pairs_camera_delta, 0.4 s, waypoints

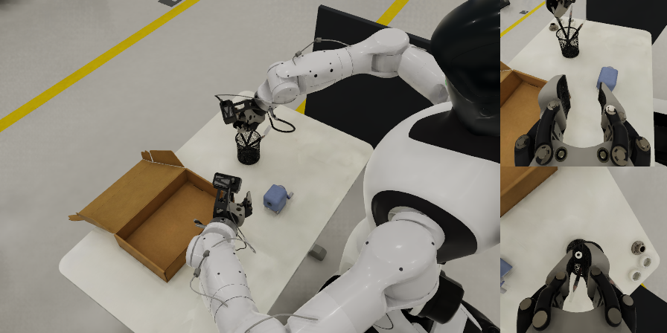R -32 -120 1320, -52 51 69, -23 -86 46, 10. L -26 74 1133, 27 -54 79, 96 21 -18, 40. Camera 1126, 0 -64 -77

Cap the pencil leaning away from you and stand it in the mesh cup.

R: position x=+3 y=+6 z=+8 rotation rx=-0.1 ry=-0.2 rz=-0.2 grip=-10 | L: position x=+0 y=+0 z=+0 grip=+1
